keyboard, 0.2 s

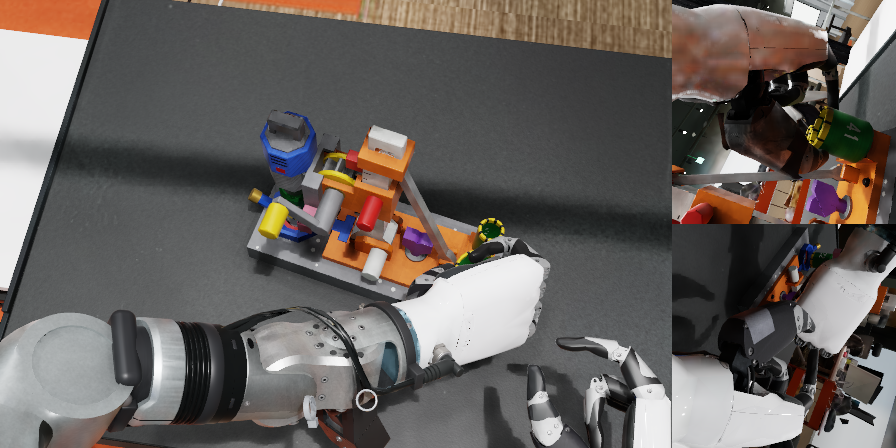R 157 606 160, -67 -3 74, 72 -25 64, 22, tips 10 86 182, 0 123 182, -11 82 116, -28 85 117, -46 87 119. L 124 688 255, 11 70 70, -99 -1 17, 40, tips 6 -73 186, -4 -132 182, -16 -84 118, -33 -83 117, -51 -87 118. Camera 765, 0 91 41, 100 0 0

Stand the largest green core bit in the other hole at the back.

R> z8 L> z4
